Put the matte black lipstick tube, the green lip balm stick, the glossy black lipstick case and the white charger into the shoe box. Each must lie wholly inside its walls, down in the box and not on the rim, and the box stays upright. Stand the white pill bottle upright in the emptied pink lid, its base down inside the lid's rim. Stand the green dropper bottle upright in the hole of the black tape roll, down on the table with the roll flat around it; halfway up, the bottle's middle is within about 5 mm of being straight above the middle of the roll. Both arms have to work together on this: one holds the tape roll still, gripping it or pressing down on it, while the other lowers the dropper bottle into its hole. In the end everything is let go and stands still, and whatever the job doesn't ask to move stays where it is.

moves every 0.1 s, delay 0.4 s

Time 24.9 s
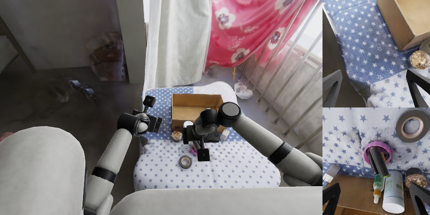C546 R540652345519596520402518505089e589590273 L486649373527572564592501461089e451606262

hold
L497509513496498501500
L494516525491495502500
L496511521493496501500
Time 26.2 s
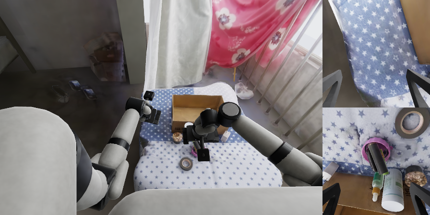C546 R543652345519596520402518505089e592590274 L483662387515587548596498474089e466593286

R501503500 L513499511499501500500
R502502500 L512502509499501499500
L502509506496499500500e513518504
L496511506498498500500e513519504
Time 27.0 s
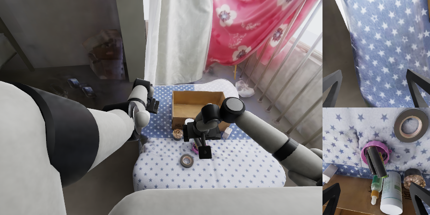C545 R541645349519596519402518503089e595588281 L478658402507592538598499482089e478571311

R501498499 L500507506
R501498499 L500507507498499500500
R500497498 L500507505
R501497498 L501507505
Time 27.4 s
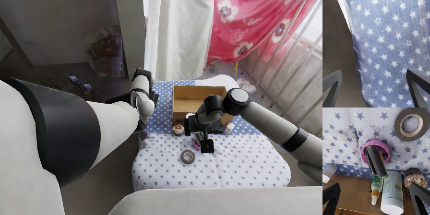C545 R541633347519596520402518504089e598578281 L480646403508593536598499482089e480564311

R501497499 L502505505
R500497499 L501505502
R499496497 L501503500
R500494498
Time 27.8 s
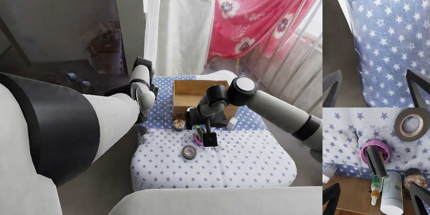C546 R546625350518596520402518503089e606571287 L483639406507594534599499484089e485560314

R500495499
R499497500
hold
hold
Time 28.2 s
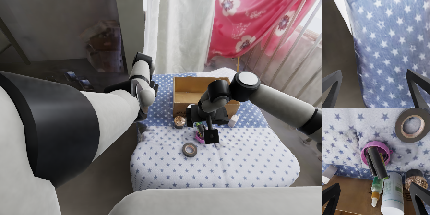C546 R544621344519596519402519504089e605566282 L481636401507594535599499483089e483558309

hold
hold
hold
hold
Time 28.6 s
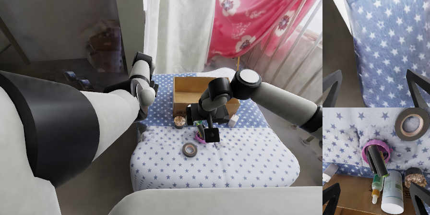C546 R544620344519596519402518504089e605565282 L481635401507594534599499483089e483558309

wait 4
L497501501e499502500
L489499504502498500500e496506499
L476498508504495501500e491511498
L463497511506493502500e485515497
L446494515509491505500e479520495
R501502500 L426489517512489507500e472526492
R501502499 L410485516514487509500e465528489
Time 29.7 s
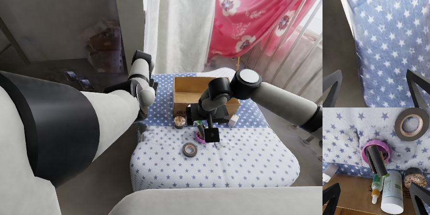C546 R543619344519596519402518504089e605565282 L481633403509593536599497485089e482560308

R501502499 L500500500500500500500 B500500500
L500500500500500500500 B500500500
R498501500 L524503501500503496500
L488497504503498501500
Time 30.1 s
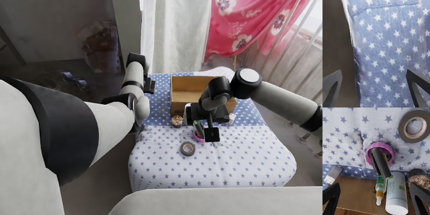C545 R542616346519596519402519505089e603562285 L468627410506588548600497492089e476562309

L489506497
L497505498
L498504499
L498505499
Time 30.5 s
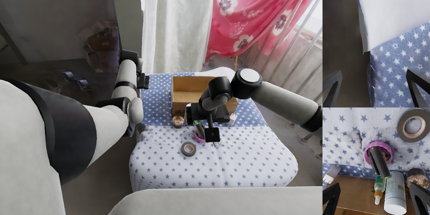C546 R544619343519596519402518504089e605565282 L469628409506587549600497493089e476567306

L503501488501502501500
L507500476502503502500
L511503465504505500500
L510510459503507499500
L507511464502507499500
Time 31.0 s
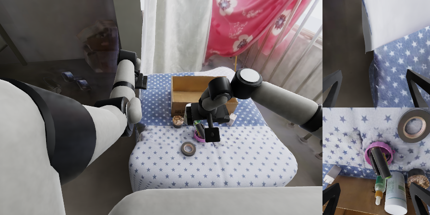C546 R544619344519596519402518504089e605565282 L468626408504587550600499493089e474572303

L508503468504509499500
L512498467506513498500
L509498478504509498500
L506504477503509498500
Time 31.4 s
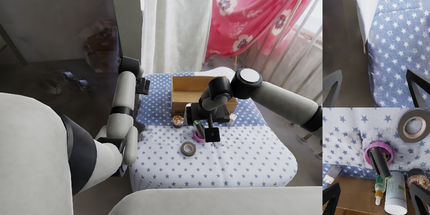C546 R544619344519596519402518504089e605565282 L473625395508583555599501485089e470589291

L512499474505513496500
L509498481504510498500
L506502482503508499500
L511499482504510498500
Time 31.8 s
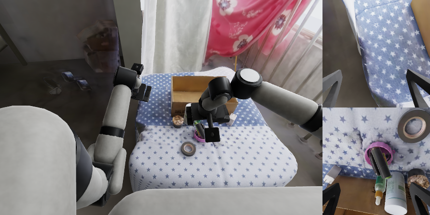C545 R541616346519596519402518504089e603561285 L474619389517579560596500472089e460594282

L511499479504511497500
L506503487502506498500
L505502489502505499500
L505500490502505499500
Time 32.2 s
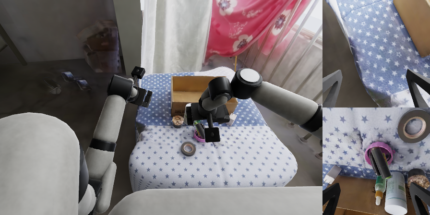C545 R541616346519596519402518504089e603561285 L478616382527573563591501459089e454597275

L505499490502505498500
L505501491502505498500
L505501491502505499500e489500491
L503501492501504499500e489499492
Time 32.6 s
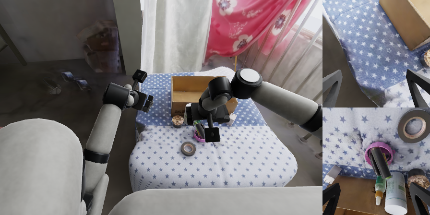C545 R541616346519596519402518504089e603561285 L480616377533570563588502452089e450598269

L501500493502503500500
L500500495
L501501496
L500502498
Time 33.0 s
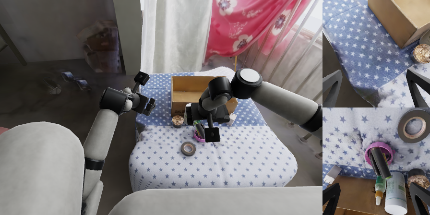C545 R541616346519596519402518504089e603561285 L483615374539568562584501446089e448599266

hold
L500502499
hold
hold
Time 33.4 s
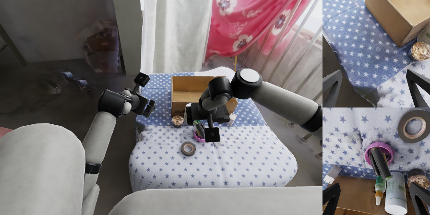C545 R541616346519596519402518504089e603561285 L483615373540567562583502445089e446599264

hold
R494503506501494496460
R489504512501487492460
R484503517502483490465e478486527
R485500520503485490486
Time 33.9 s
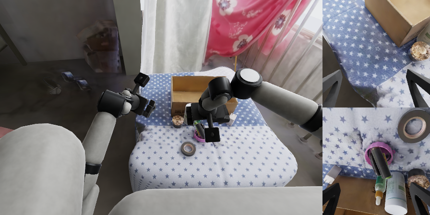C545 R541616346519596519402518504089e602561286 L483615373540567562583502445089e446599264

R489499514502490494500
R493503509501494497500e491488512
R500507507501496497500e494484509
R501507509501497498500
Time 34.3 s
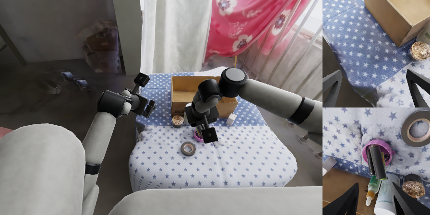C545 R537619350527593524406531486039e597558292 L483615373540567562583502445089e446599264

R499503510501497499500
R497506506500497499500e493489507
R498506505501497498500e493485508
R499504507502497498500
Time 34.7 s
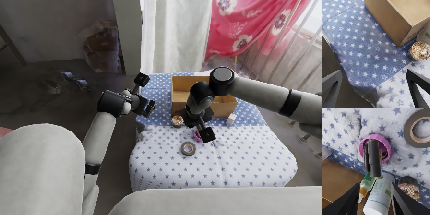C545 R537621352530592526409535480040e593554296 L483615373540567562583502445089e446599264

R498502508
R498502504e495493504
R498501502e497492504
R499499503
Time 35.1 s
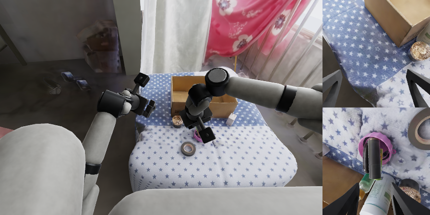C545 R536624354531591528411538476040e591550298 L483615373540567562583502444089e446599264

R499499503
R498500502
R498500502
hold
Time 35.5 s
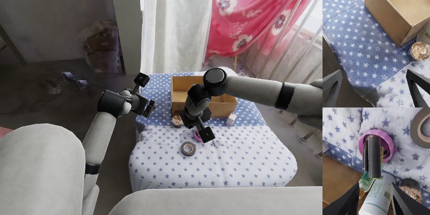C545 R536624354531591528411538475040e590549299 L483615373540567562583502444089e446599264

hold
hold
R501505503499499499490
R503510506499498499490
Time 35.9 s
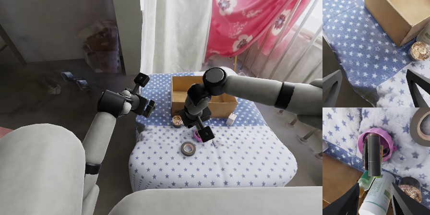C545 R536624354531591528411538475040e590549299 L483615373540567562583502444089e446599264

R504513506499498499495
R504514504e495500503
R502510501e497496502
R503510499
R501506504
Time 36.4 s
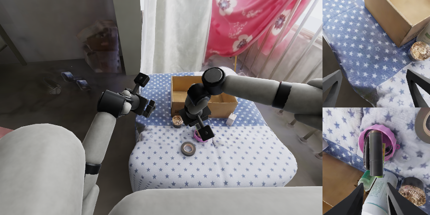C545 R537626358532590530411539475029e589549300 L483615373540567562583502444089e446599264

R502508504
R501506501
R501506500
R501508500
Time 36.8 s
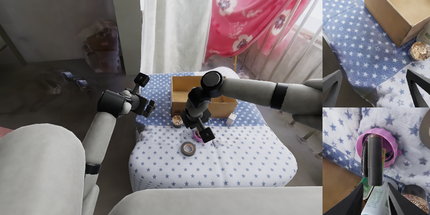C545 R538630358531591528412539474030e587549300 L483615373540567562583502444089e446599264

R502510500
R502510499
R501507499
R500504498
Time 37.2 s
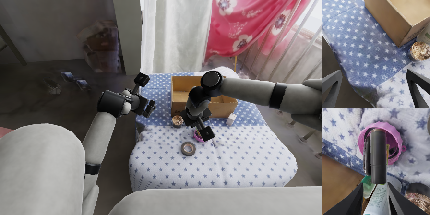C545 R539631360532590530412539474030e587549301 L483615373540567562583502444089e446599264

R499503498
R499503498
R499503498
R500503498
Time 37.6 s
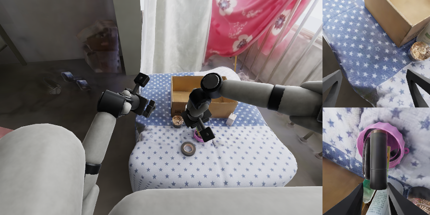C545 R540633360532590529412539475030e587550301 L483615373540567562583502444089e446599264

R500503498
R500502499
hold
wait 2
R500501500500500500495
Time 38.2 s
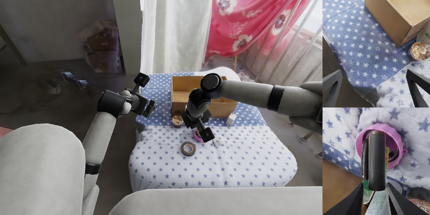C545 R539633360531590529412539474030e587551301 L483615373540567562583502444089e446599264

R500501500500500500495
R500501500500500500490
R500501500500500500490
R500501500500500500490
R500501500500500500490
R500501500500500500495
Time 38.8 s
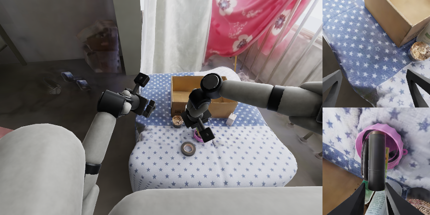C545 R539633360531590529412539474022e587551301 L483615373540567562583502444089e446599264

R500501500500500500495
R500489498500500501495
R498477497500501501505
R500471502501508504500
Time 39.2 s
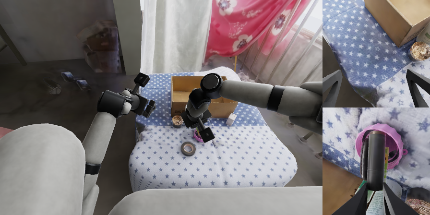C545 R539633360531590529412539474019e587550301 L483615373540567562583502444089e446599264

R503468511503515506500
R506473513503518508500
R506478512503518508500
R506481512503518508500
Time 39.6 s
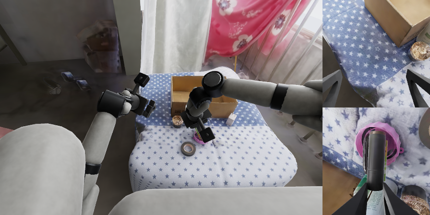C545 R538628357529592526409535476019e589548300 L483615373540567562583502444089e446599264

R505481512502518508500e506485497
R505481512502518508500e505483498
R505479514503518508500
R505483513502518508500
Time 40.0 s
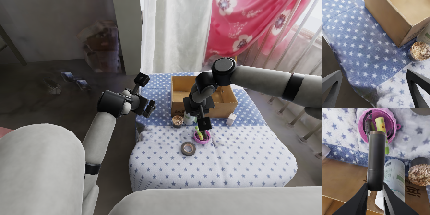C545 R538619362523595522403523501019e592544299 L483615373540567562583502444089e446599264

R504484513502518509500
R503486514502518509500
R504488514502518509500
R504491515502518509500
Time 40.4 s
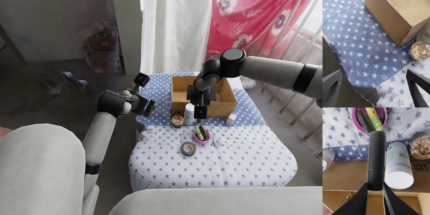C545 R540611367517597519404512526019e594540298 L483615373540567562583502444089e446599264

R505493515502518509500e501497500
R504496516501517509500e499498501
R506495518501518508500
R504495520502518509500
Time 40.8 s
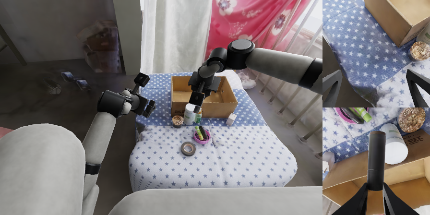C545 R540605374509598519413499548019e595539297 L483615373540567562583502444089e446599264

R501496521503517510500
R502501521502518509500
R503506519501518509500
R501506518501517510500
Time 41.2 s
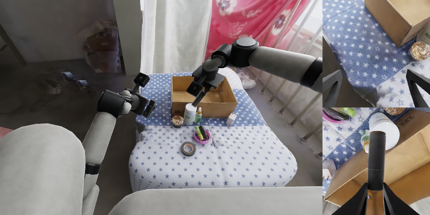C545 R542603381502598519428488568019e595540298 L483615373540567562583502444089e446599264

R501506518502517510500
R502508518502518510500
R501510516501518510500
R501512515501518510500
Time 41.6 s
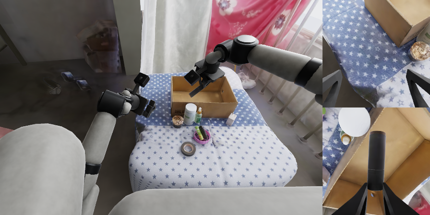C545 R543603389494597522448478583019e593543299 L483615373540567562583502444089e446599264

R501513515501517509500
R500516514501517509500
R500517513501518510500
R500518512502518510500
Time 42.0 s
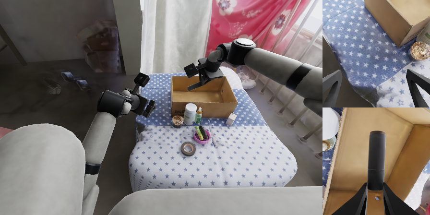C545 R544605396487595527474470592019e590548301 L483615373540567562583502444089e446599264

R500519511501518509500
R500521510501517509500
R499521510501517510500
R500522510501518510500
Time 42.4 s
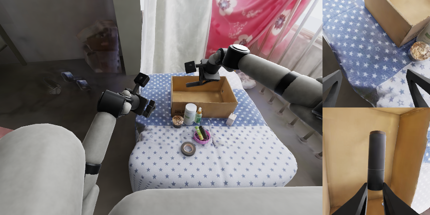C545 R545610402482593533501466594019e586554302 L483615373540567562583502444089e446599264

R500522509501518510500
R498521509501517510500
R499520510501517509500
R499522511502518509500e475520502
